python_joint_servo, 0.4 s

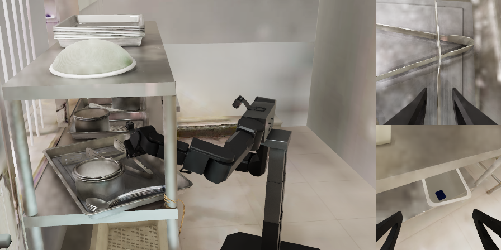R joints -5 10 0 -85 -1 1 34, 601 -280 -389, 83 -9 -55, 0 -99 15, 100. L joints 101 -86 -83 73 102 -44 -73, 517 530 41, 56 -35 -75, -54 -84 -1, 34. Torso joints 120. Base. Camera -246 1908 740, 33 -88 -34, -94 -35 0
right.servo_j([-0.086, 0.169, -0.001, -1.481, -0.014, 0.013, 0.588])
right.gripper.move(0.100)
left.servo_j([1.768, -1.501, -1.451, 1.278, 1.783, -0.767, -1.267])
left.gripper.move(0.034)
torso.move(0.120)
base.move(0.000, 0.000, 0.000)

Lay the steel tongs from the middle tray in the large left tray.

right.gripper.move(0.099)
left.servo_j([1.840, -1.500, -1.410, 1.270, 1.851, -0.691, -1.422])
